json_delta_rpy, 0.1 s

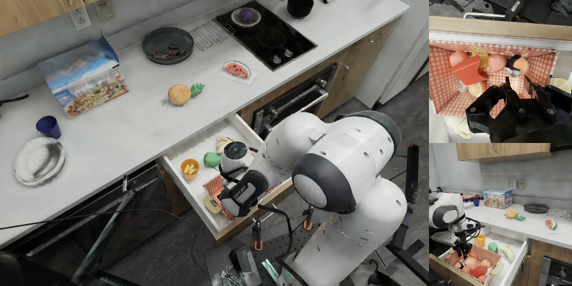R 333 137 139, 0 -2 -100, -39 92 -2, 35. Camera -86 351 1239, 51 -17 -84, -32 -95 0

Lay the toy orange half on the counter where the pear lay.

{"arm": {"position": {"x": 8.8, "y": -9.0, "z": 0.0}, "rotation": {"roll": 0.0, "pitch": 0.1, "yaw": 0.8}, "grip": 0.80}}
